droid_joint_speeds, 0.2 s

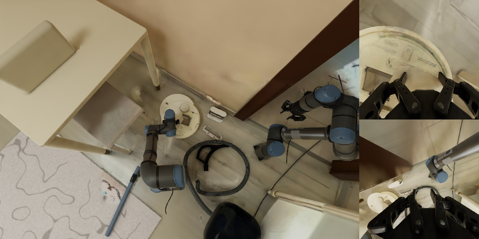R joints -35 -59 -75 -136 90 123, 194 -427 547, 0 0 -100, -93 -37 0, 45. L joints -102 -100 -118 -53 91 180, 447 255 82, 0 2 -100, 22 98 2, 88. Camera 74 272 1504, 27 -7 -96, -27 -96 -1

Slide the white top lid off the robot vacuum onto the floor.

[0.24, 0.01, 0.00, -0.01, 0.00, 0.25, 0.50, 0.04, -0.12, 0.17, -0.08, 0.00, 0.22, 0.00]
